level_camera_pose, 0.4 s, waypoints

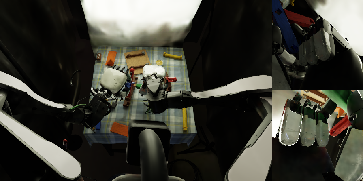R 41 679 413, -67 72 19, -27 1 -96, 19, tips 45 94 66, 46 49 71, 24 75 6, 38 73 -9, 50 73 -26. L -29 659 412, 80 57 19, 22 -57 79, 18, tips 39 -94 71, 39 -49 73, 23 -73 11, 38 -73 -4, 48 -73 -18. Camera 755, 1 86 50, 100 -1 0
R510670353433572519473501404019t500500500i500500500m500500500r500500500l500500500 L493665353580557519522443579018t500500500i500500500m500500500r500500500l500500500

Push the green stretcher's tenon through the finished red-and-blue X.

R509670354433572520473501404000 L493665353580557519522443579000
